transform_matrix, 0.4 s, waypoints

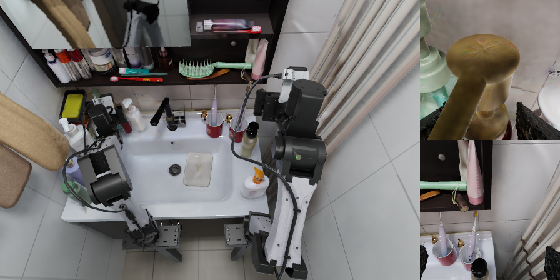R 265 -222 483, 93 -8 -37, -9 -100 0, 94. L 485 362 185, 93 18 -31, 20 -98 2, 49. Camera -160 -32 946, 53 -1 -85, -2 -100 -1
right matrix: 0.368 -0.090 0.925 0.265 -0.035 -0.996 -0.083 -0.222 0.929 -0.001 -0.370 0.483; gripper: 0.094
left matrix: 0.297 0.197 0.934 0.485 0.083 -0.980 0.180 0.362 0.951 0.025 -0.308 0.185; gripper: 0.049

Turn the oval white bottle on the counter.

right matrix: 0.367 -0.089 0.926 0.265 -0.034 -0.996 -0.082 -0.222 0.930 -0.002 -0.369 0.483
left matrix: 0.313 -0.268 0.911 0.380 -0.058 -0.963 -0.263 0.265 0.948 0.029 -0.317 0.199; gripper: 0.050
